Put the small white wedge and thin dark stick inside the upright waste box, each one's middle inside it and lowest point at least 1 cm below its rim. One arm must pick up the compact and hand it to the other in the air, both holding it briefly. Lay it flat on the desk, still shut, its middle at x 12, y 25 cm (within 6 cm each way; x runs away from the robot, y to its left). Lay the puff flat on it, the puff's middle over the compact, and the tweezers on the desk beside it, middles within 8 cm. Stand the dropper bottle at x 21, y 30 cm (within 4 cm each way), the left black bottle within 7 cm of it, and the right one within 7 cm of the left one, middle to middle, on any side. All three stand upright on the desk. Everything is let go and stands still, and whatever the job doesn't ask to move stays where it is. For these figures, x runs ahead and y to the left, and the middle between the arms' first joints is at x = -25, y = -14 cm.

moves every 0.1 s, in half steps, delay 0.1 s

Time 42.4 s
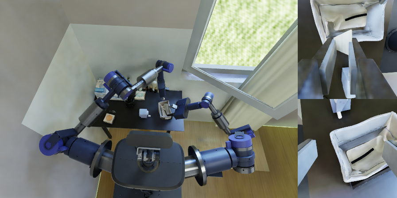C560 R545790388436574520530500595065e655781332 L532785410514596477504476403012e473682362

R636490523e581470448 L545604461498494494500
R632496519500502498500e570472443 L526586476498494496500
R625500516500504496500 L513566487
R615502512 L506544494
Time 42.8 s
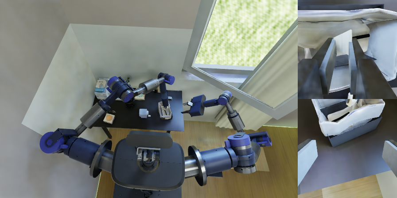C560 R573788392437575521531500595065e673774321 L540805402518595475508474404012e473692364

R603504509498504498500 L502532498
R573506505 L500516500
R544504503 L500504500
R520502501e500502494
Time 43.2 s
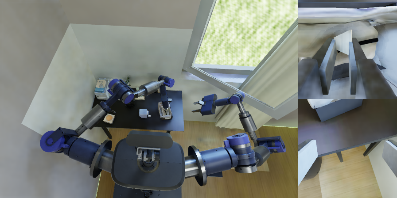C560 R591789394438576521533500595065e683767313 L540810402518595475508473404012e473696365

R504500500e492506501
hold
hold
L500500500500500500517
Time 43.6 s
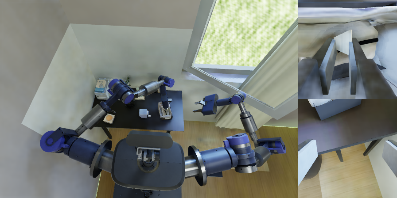C560 R593788394438576521533500595065e683768312 L540810402518595475508473404012e473696365

L500500500500500500517
L500500500500500500505
hold
hold
